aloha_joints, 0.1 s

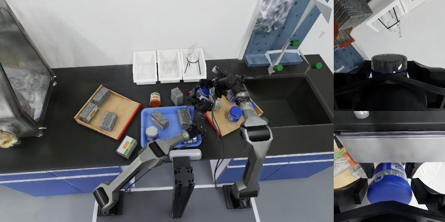R joints 2 112 -101 27 56 11, 493 -192 207, 47 39 -79, 16 84 51, 80. L joints -56 154 -130 -70 -48 94, 501 -173 174, 98 -20 4, 15 84 52, 67. Camera -174 33 1032, 55 -2 -83, -5 -100 -1
[-0.979, 2.683, -2.273, -1.223, -0.844, 1.638, 0.79, 0.042, 1.960, -1.767, 0.464, 0.980, 0.184, 0.94]

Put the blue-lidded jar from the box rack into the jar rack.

[-0.979, 2.683, -2.273, -1.223, -0.844, 1.638, 0.61, 0.048, 1.976, -1.776, 0.470, 0.972, 0.193, 0.95]
